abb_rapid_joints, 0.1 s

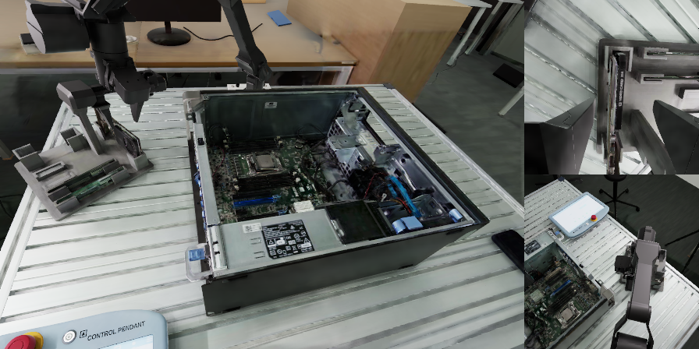R joints -13 120 107 -68 -3 -91, 433 -92 118, 16 2 -99, 97 -20 15, 49. Camera 710 349 483, -63 -24 -74, -47 87 13
MoveAbsJ [-13.1,120.5,106.8,-67.7,-3.4,-91.3], vmax, fine, tool0;
g_MoveTo 49.0;

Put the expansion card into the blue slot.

MoveAbsJ [-13.2,120.6,107.4,-67.9,-3.7,-91.1], vmax, fine, tool0;
g_MoveTo 49.8;
